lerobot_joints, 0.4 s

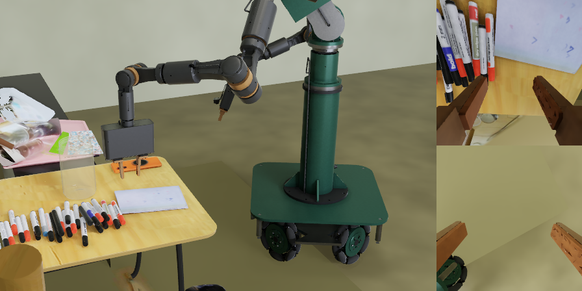R joints 116 -88 73 77 -10 -52 -156, 402 -429 -64, 32 -3 -95, -4 -100 2, 72. L joints -141 -47 123 -85 -45 80 41, 589 614 131, 0 1 -100, -88 -48 -1, 39. Base. Camera 214 2190 887, 7 -92 -39, -100 -8 0
{"right_j1.pos": 115.9, "right_j2.pos": -88.3, "right_j3.pos": 73.3, "right_j4.pos": 77.2, "right_j5.pos": -10.0, "right_j6.pos": -51.5, "right_j7.pos": -156.5, "right_grip.pos": 100, "left_j1.pos": -141.1, "left_j2.pos": -46.9, "left_j3.pos": 122.6, "left_j4.pos": -84.9, "left_j5.pos": -45.4, "left_j6.pos": 80.0, "left_j7.pos": 41.4, "left_grip.pos": 54, "forward.pos": 0.0, "left.pos": 0.0, "turn_left.pos": 0.0}

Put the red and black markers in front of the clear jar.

{"right_j1.pos": 115.9, "right_j2.pos": -88.3, "right_j3.pos": 73.3, "right_j4.pos": 77.2, "right_j5.pos": -10.0, "right_j6.pos": -51.5, "right_j7.pos": -156.5, "right_grip.pos": 100, "left_j1.pos": -141.1, "left_j2.pos": -46.9, "left_j3.pos": 122.7, "left_j4.pos": -84.9, "left_j5.pos": -45.4, "left_j6.pos": 80.0, "left_j7.pos": 41.4, "left_grip.pos": 53, "forward.pos": 2.1, "left.pos": 20.0, "turn_left.pos": 0.0}
